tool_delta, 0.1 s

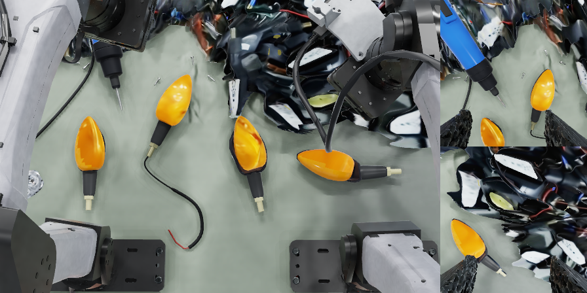R 167 717 231, -7 99 16, 72 -6 69, 57. L -127 710 297, 9 98 18, 96 -4 -27, 56. Camera 882, -1 98 20, 100 1 0

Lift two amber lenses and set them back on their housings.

R472461549505490456499 L475535559502487512501
